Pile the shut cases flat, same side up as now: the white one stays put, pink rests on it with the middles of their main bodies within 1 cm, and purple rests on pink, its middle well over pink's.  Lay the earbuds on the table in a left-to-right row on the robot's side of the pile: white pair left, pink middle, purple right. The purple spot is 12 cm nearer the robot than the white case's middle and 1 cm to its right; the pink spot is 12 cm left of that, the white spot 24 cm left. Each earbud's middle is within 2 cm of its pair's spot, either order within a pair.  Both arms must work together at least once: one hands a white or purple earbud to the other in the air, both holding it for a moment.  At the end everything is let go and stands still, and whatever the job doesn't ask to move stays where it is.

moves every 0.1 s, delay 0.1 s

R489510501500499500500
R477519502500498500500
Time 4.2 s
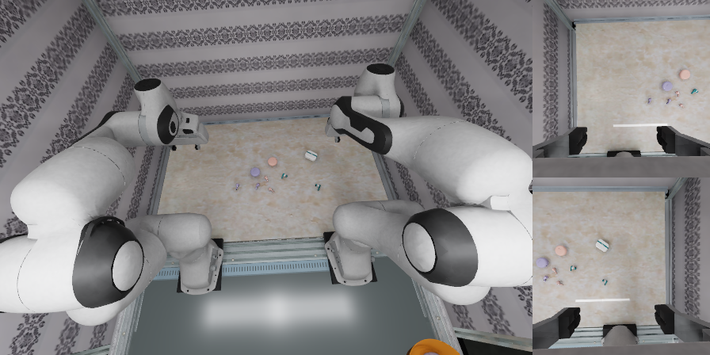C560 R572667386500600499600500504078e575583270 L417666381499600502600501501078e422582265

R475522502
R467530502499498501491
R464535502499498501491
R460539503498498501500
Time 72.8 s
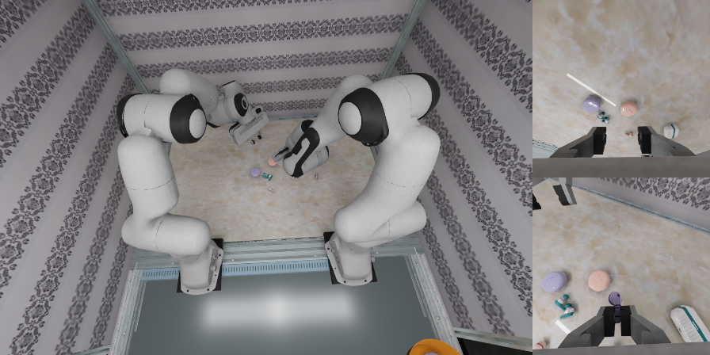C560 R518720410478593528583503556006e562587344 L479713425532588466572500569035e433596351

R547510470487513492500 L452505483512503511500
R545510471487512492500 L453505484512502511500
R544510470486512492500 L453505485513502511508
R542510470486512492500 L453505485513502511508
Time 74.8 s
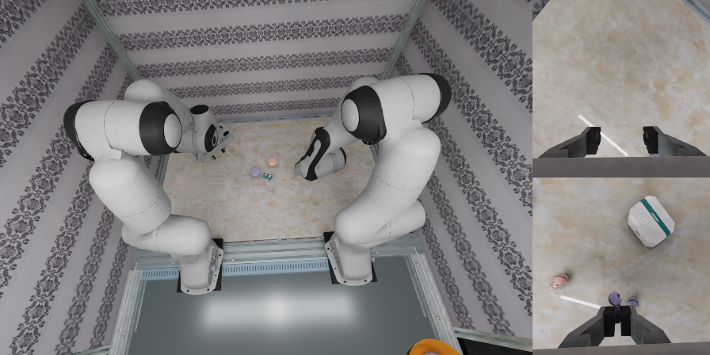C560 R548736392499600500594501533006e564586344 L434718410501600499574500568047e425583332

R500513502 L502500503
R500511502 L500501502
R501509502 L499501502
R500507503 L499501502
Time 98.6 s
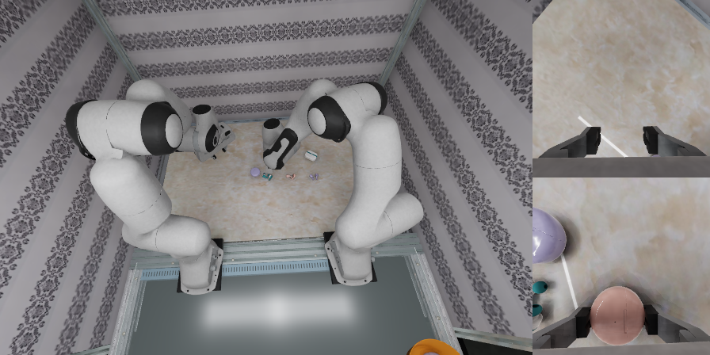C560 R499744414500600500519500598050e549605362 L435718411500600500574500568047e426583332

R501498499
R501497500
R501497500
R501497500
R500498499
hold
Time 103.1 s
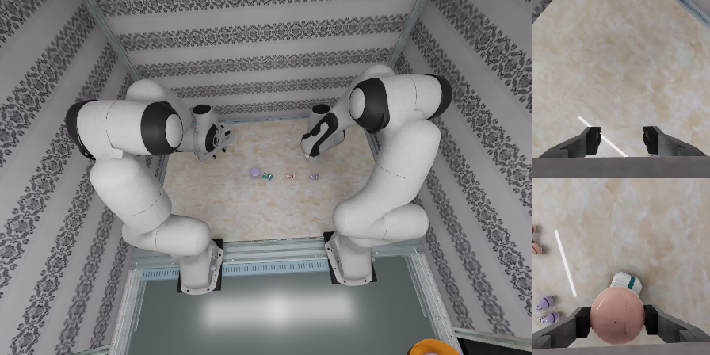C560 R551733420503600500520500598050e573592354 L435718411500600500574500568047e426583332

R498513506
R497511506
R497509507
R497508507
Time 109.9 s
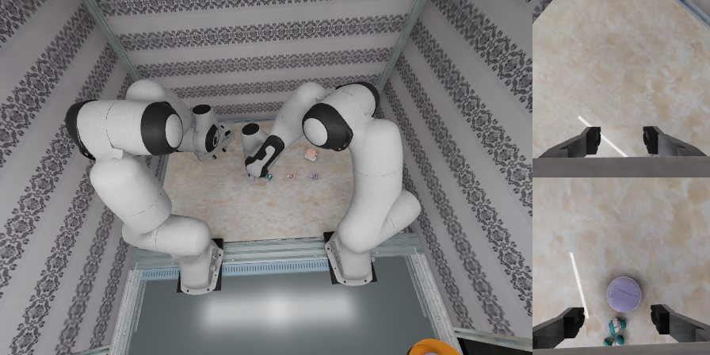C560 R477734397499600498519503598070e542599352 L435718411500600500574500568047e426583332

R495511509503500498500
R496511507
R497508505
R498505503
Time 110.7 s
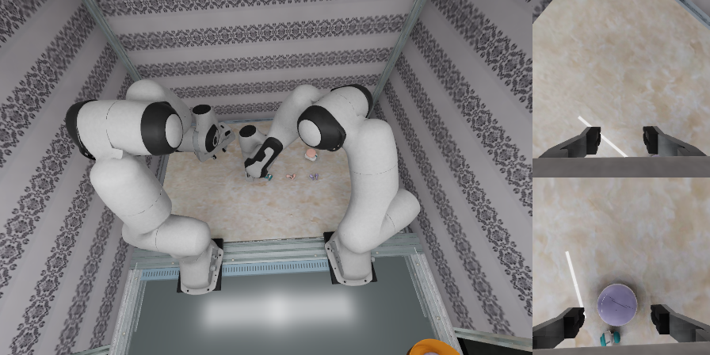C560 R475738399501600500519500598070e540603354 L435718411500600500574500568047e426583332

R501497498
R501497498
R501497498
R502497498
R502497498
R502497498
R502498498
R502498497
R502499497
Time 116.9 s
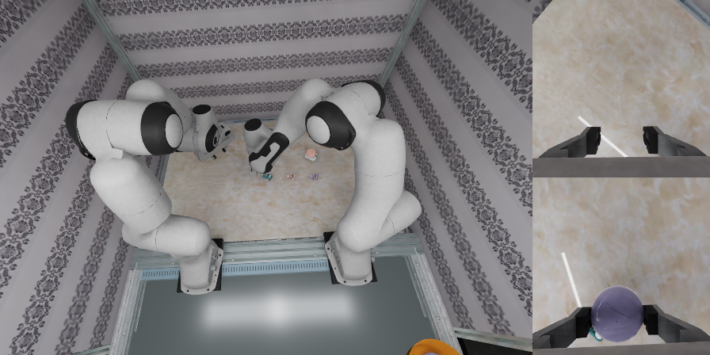C560 R483731404501600502523497597051e545598352 L435718411500600500574500568047e426583332

R553483501498506502500
R540483498498504502500
R540482499499504502500
R542482500499505502500
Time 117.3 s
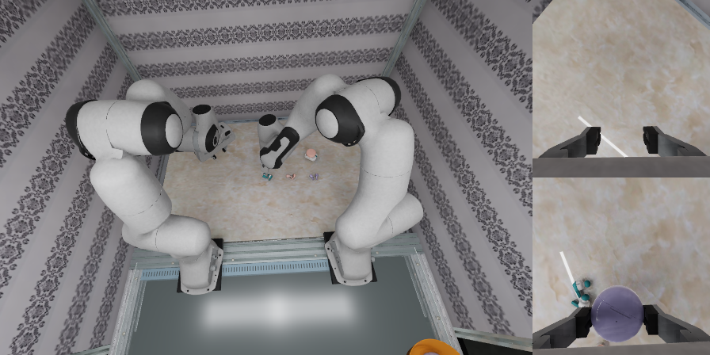C560 R497731408502600501529499596051e551595352 L435718411500600500574500568047e426583332

R547482502499505502500
R540483500499504502500
R542483500500504501500
R543483501500505501500
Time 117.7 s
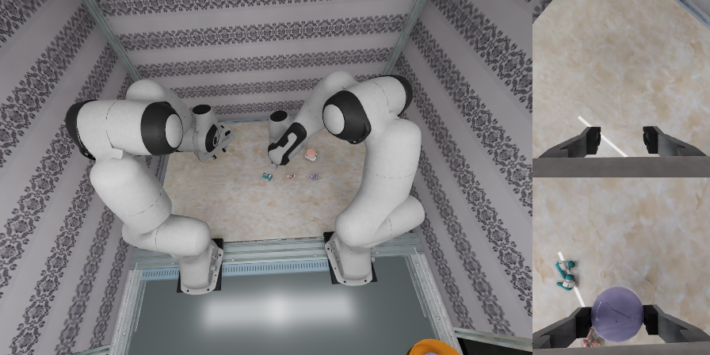C560 R508730411501600500534499594051e556593352 L435718411500600500574500568047e426583332

R547483502500506502500
R539483499500504502500
R541483500500504502500
R542483500500505502500
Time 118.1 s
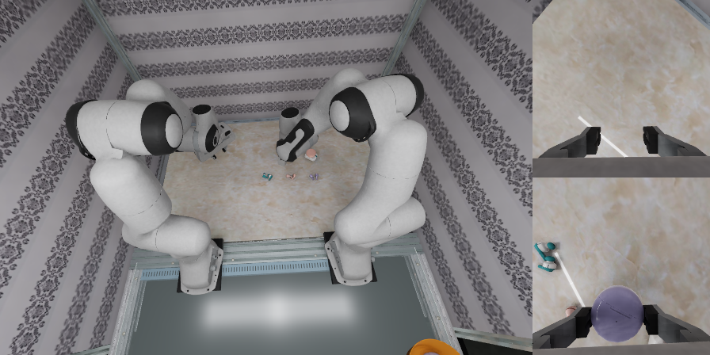C560 R520730415502600501539499592051e560592352 L435718411500600500574500568047e426583332

R546483501499506502500
R538484499500504502500
R539484500500504502500
R541484500500505502500
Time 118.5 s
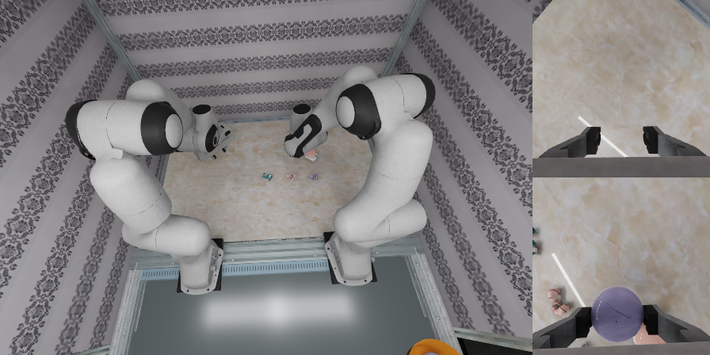C560 R531729418502600500544499590051e564591351 L435718411500600500574500568047e426583332

R543484501500505502500
R537484499500504502500
R533487498500504502500
R527490496500503502500
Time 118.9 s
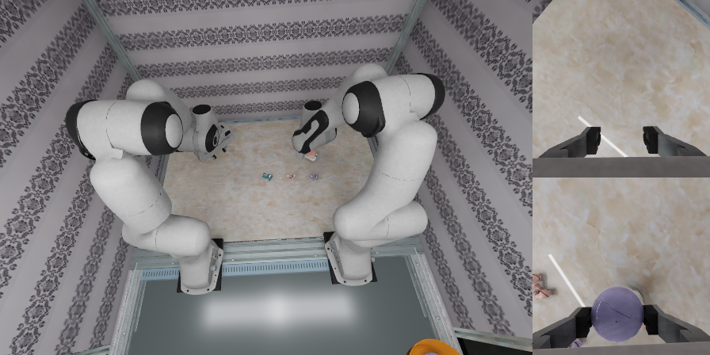C560 R542728422502600500548499588051e568591351 L435718411500600500574500568047e426583332

R523491495500503502500
R517491494
R510496493
R505499492
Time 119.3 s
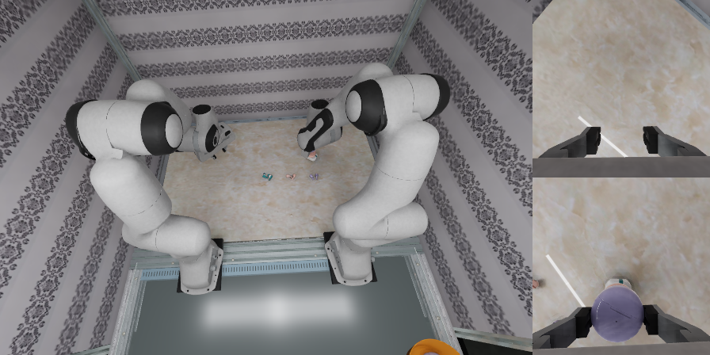C560 R549729423502600501551498586051e570591352 L435718411500600500574500568047e426583332

R502501492
R501503492
R501504493
R501503494
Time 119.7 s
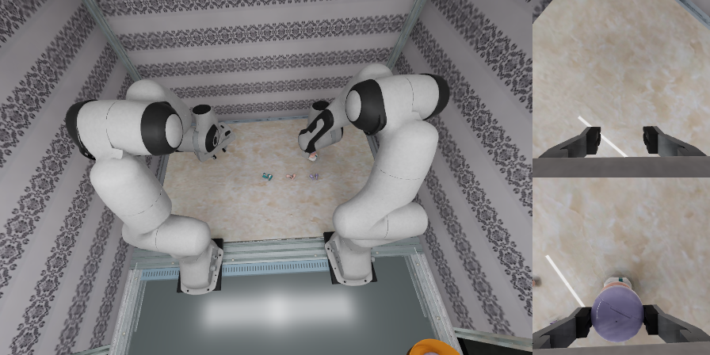C560 R549730423502600501551499586051e570591353 L435718411500600500574500568047e426583332

R501502495
R501502495
R501499496
R500497496
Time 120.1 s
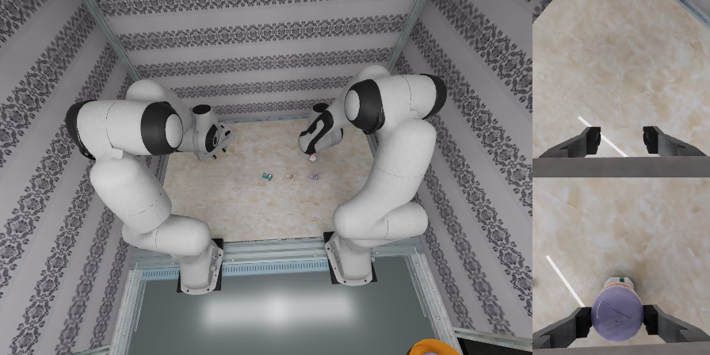C560 R550733422501600500551499586051e570592354 L435718411500600500574500568047e426583332

R500497496
R500497496
R500497496
R500497496
R500497496
R500497496
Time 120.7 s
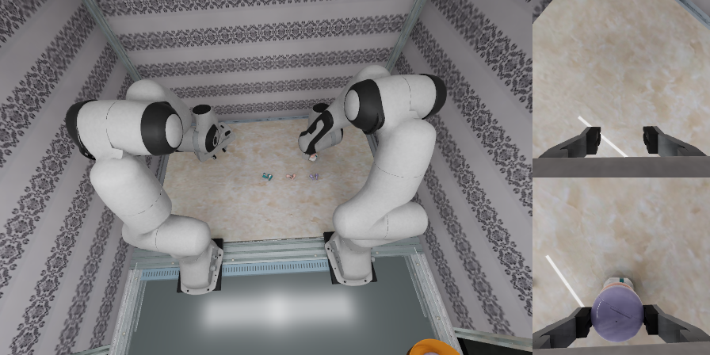C560 R550733422501600501551499586051e570593354 L435718411500600500574500568047e426583332

R500497496
R500497496
R500497496
R500497496
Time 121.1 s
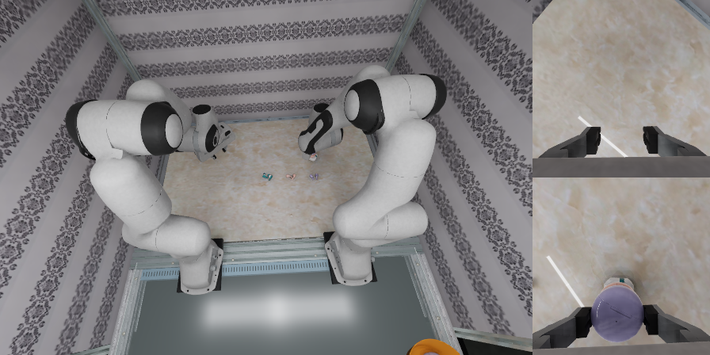C560 R550733422500600501551500586051e570592354 L435718411500600500574500568047e426583332

R501497497
R501497498
R501497500
R501497502
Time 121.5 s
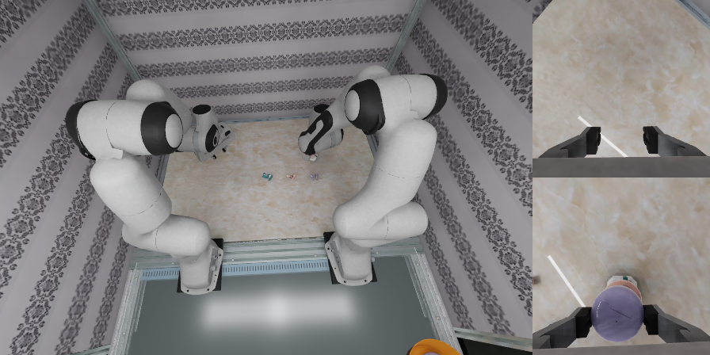C560 R550733421500600500551500586051e570592353 L435718411500600500574500568047e426583332

R500497503
R500498502
hold
hold
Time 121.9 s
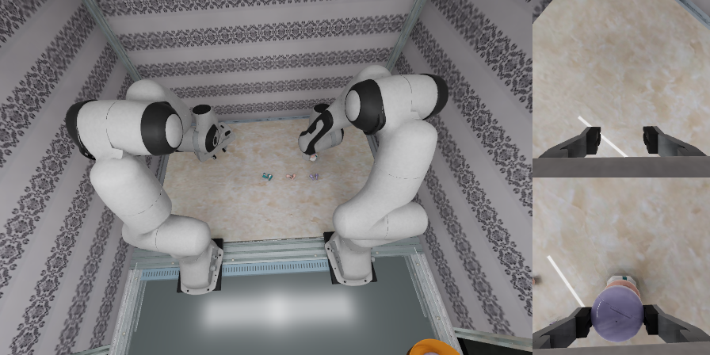C560 R550732421500600501551500586051e570592353 L435718411500600500574500568047e426583332

R500500501499500500514
R500500501499500500512
R500500501499500500509
hold
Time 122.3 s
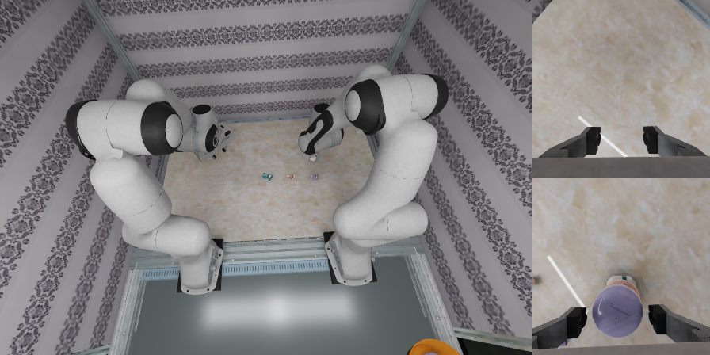C560 R550732421500600501551500586065e570592353 L435718411500600500574500568047e426583332

hold
hold
hold
hold
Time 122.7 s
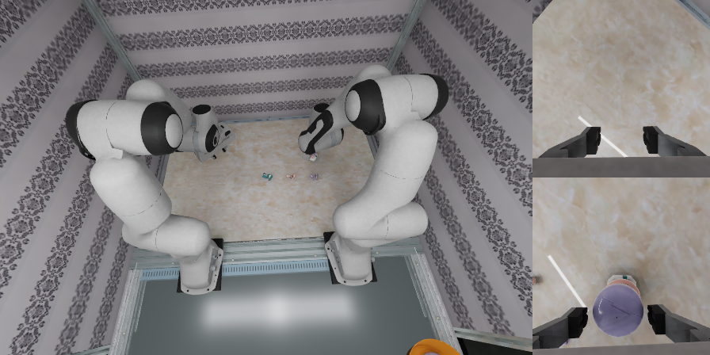C560 R550732421500600500551500586063e570591353 L435718411500600500574500568047e426583332

R500494498
R501488494
R504477494
R507468494
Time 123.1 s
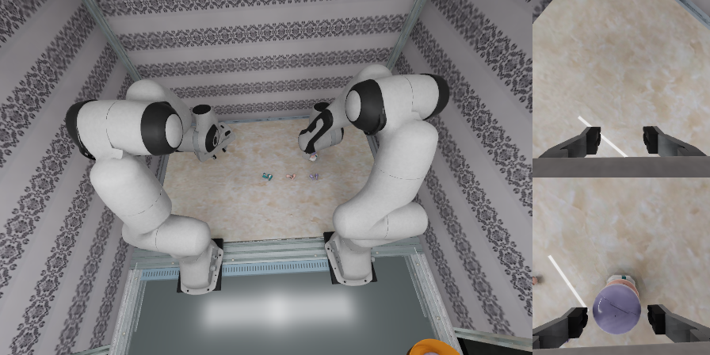C560 R550730421500600500551500586063e570591351 L435718411500600500574500568047e426583332

R526462488
R543460482
R551464477
R549470476
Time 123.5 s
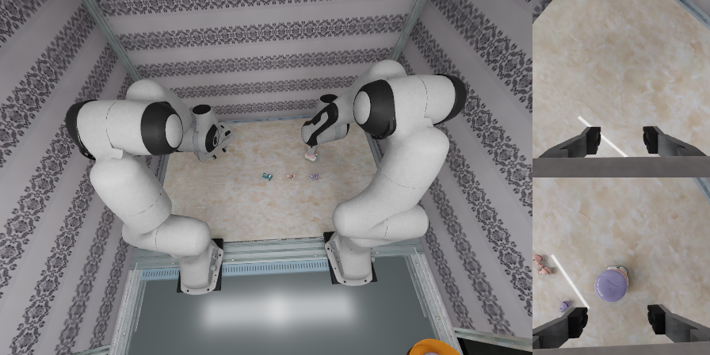C560 R557720421499600499551501586063e572586344 L435718411500600500574500568047e426583332

R539476478
R528482481
R517489485
R514492487
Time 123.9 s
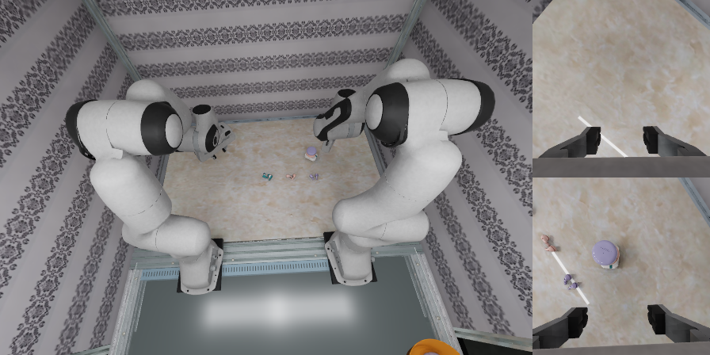C560 R569712417500600500551501586063e575581334 L435718411500600500574500568047e426583332

R513494489
R513494489
R514494490
R513494490
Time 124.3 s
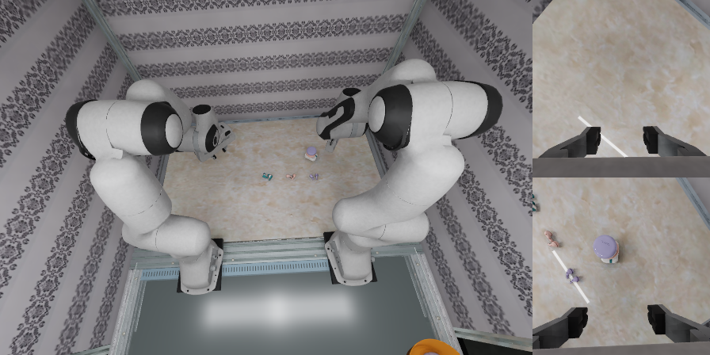C560 R572710416499600499550501586063e575580331 L435718411500600500574500568047e426583332

R513495491
R512495491
R512496491
R510497491
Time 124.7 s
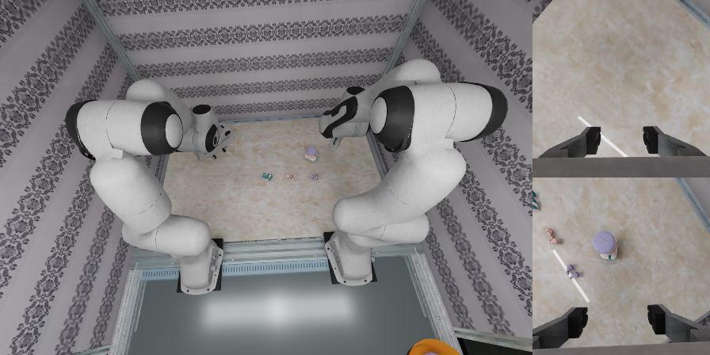C560 R575709415499600499550501586063e575579329 L435718411500600500574500568047e426583332

R507498492
R505499492
R504500493
R504500493
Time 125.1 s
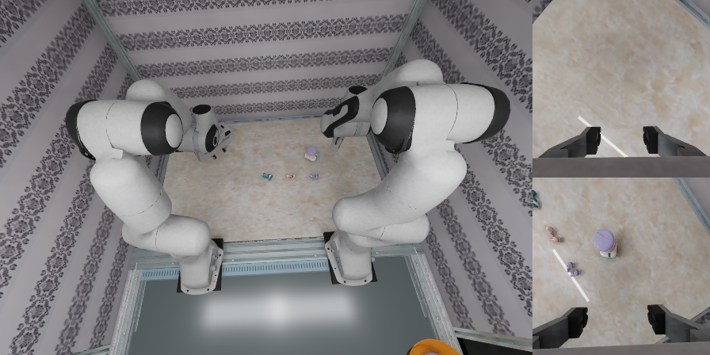C560 R576708415499600500550501586063e575579328 L435718411500600500574500568047e426583332

R504501493
R503500494
R502500496
hold
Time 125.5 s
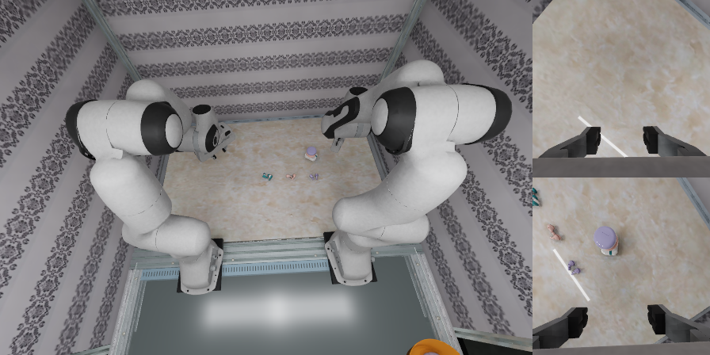C560 R577708413500600499551501586063e575579328 L435718411500600500574500568047e426583332

hold
R500500502
R500501502
R500501502
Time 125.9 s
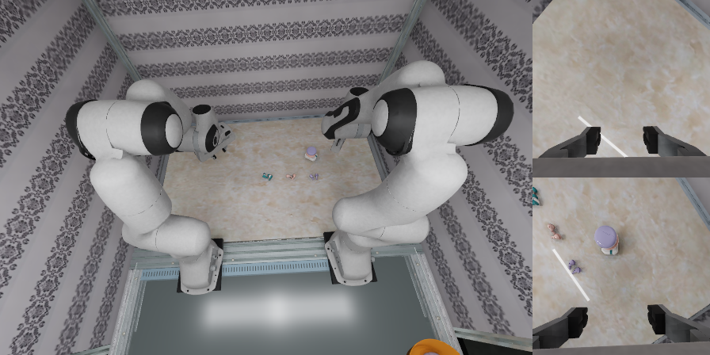C560 R577708413500600500551500586063e575578327 L435718411500600500574500568047e426583332

hold
hold
hold
hold
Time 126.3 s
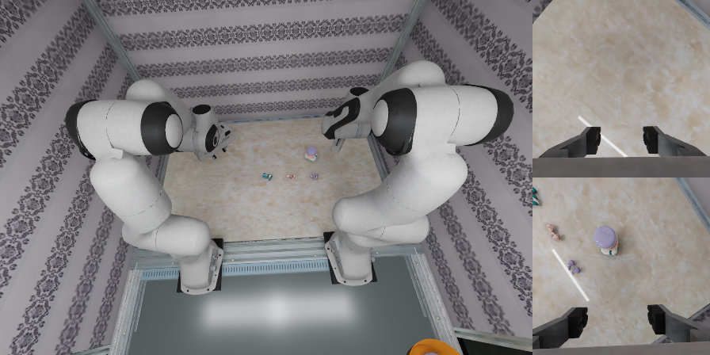C560 R577708413500600500551500586063e575578327 L435718411500600500574500568047e426583332

hold
hold
hold
hold
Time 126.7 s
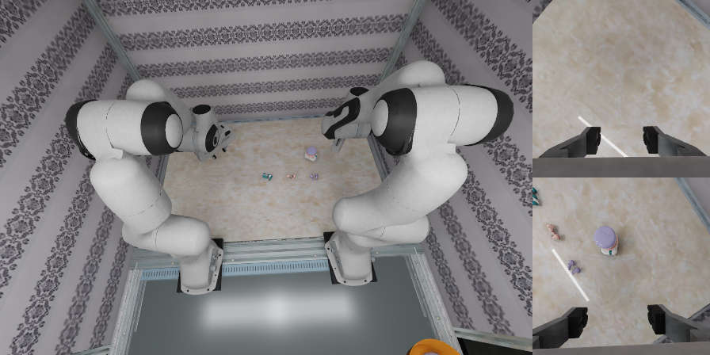C560 R577708413500600500551500586063e575578327 L435718411500600500574500568047e426583332

hold
hold
hold
hold
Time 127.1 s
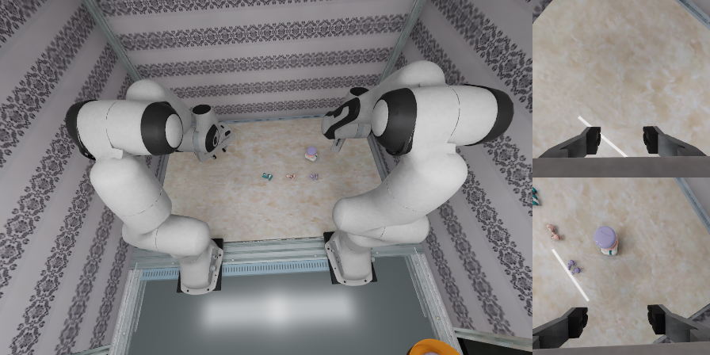C560 R577708413500600500551500586063e575578327 L435718411500600500574500568047e426583332

done
